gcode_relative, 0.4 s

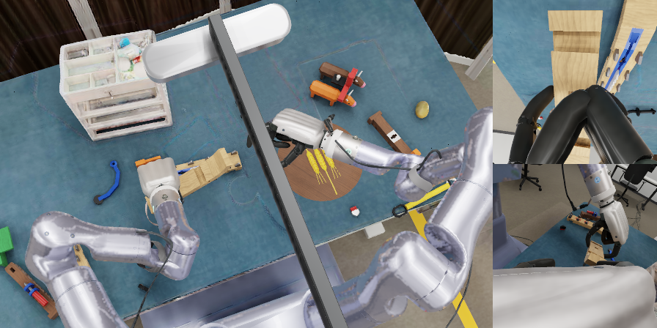R 347 -110 234, -26 88 -39, 85 40 34, 52, tips -16 92 122, -32 130 144, -31 74 86, -43 74 67, -58 71 57. L 377 81 118, -12 -45 -89, 99 -1 -13, 45, tips 23 92 123, 45 125 144, 34 77 77, 47 83 63, 62 81 51. Camera -24 59 1262, 33 -12 -94, -35 -94 0

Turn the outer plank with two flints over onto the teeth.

T1 G91 G1 X0.0 Y0.0 Z0.0 A0.0 B0.0 C0.0 S57.5
T2 G91 G1 X-38.0 Y-2.4 Z-31.0 A15.0 B2.1 C-0.6 S0.0
